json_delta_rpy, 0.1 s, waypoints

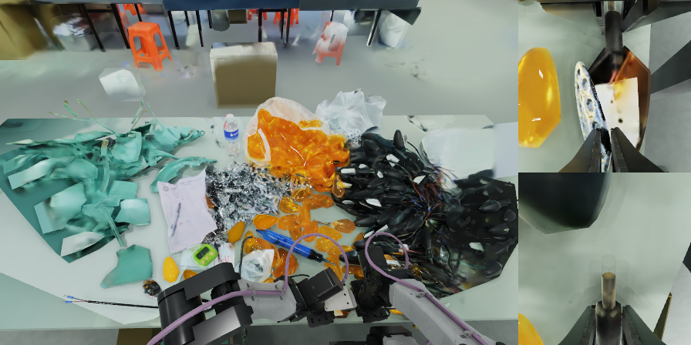R 125 -224 19, 4 2 -100, -99 -13 -5, 15. L 122 -127 45, 10 -55 -83, -99 -12 -4, 6. Camera -62 75 827, 67 -2 -74, -2 -100 0

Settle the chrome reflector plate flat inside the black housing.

{"right": {"position": {"x": -2.3, "y": -0.4, "z": 0.3}, "rotation": {"roll": 0.1, "pitch": -0.7, "yaw": -0.4}, "grip": 0.13}, "left": {"position": {"x": 24.0, "y": 38.8, "z": 9.0}, "rotation": {"roll": 3.0, "pitch": -16.0, "yaw": 1.6}, "grip": 0.02}}
